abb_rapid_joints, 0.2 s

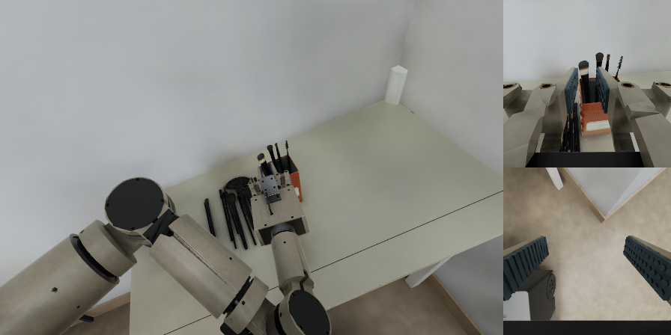R joints 118 -87 69 82 -9 -59 -154, 410 -447 -234, 32 -3 -95, -2 -100 2, 76. L joints -29 112 25 -85 -39 122 -137, 627 196 194, 82 48 -31, 52 -86 4, 21. Base. Head 25 53. Camera 341 19 607, 53 39 -75, 35 -91 -23
T_ROB_R: MoveAbsJ [117.8,-87.2,69.0,82.2,-9.2,-58.5,-154.1], vmax, fine, tool0;
T_ROB_R: g_MoveTo 75.6;
T_ROB_L: MoveAbsJ [-29.1,111.9,25.2,-84.8,-39.5,122.1,-136.8], vmax, fine, tool0;
T_ROB_L: g_MoveTo 20.8;
Set_base [0.0,0.0,0.0];
Set_head [25.0,52.9];

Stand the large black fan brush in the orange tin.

T_ROB_L: MoveAbsJ [-30.0,111.5,21.9,-86.9,-40.9,124.1,-136.4], vmax, fine, tool0;
T_ROB_L: g_MoveTo 22.3;
Set_head [24.8,52.8];
